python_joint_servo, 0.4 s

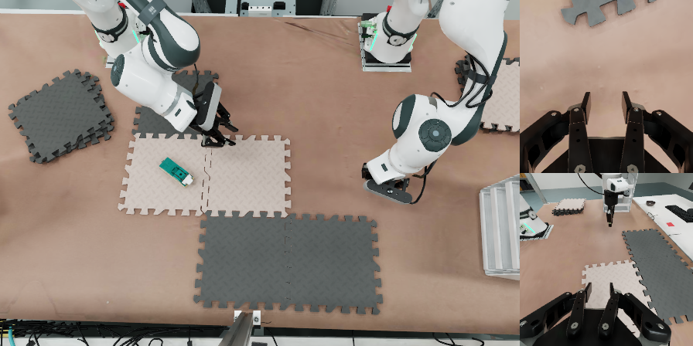R joints -2 18 45 -124 53 162 -91, 476 -51 210, 9 65 -75, 99 -16 -2, 42. L joints -8 23 -4 -119 0 143 9, 577 396 92, 0 -2 -100, -36 -93 2, 42. Camera 872 45 1041, -32 -2 -95, -2 100 -1
right.servo_j([-0.027, 0.315, 0.779, -2.163, 0.933, 2.828, -1.591])
right.gripper.move(0.042)
left.servo_j([-0.134, 0.408, -0.071, -2.078, 0.000, 2.497, 0.165])
left.gripper.move(0.042)

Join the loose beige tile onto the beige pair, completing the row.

right.servo_j([-0.027, 0.289, 0.767, -2.178, 0.922, 2.825, -1.586])
left.servo_j([-0.022, 0.266, -0.079, -2.292, -0.031, 2.585, 0.405])
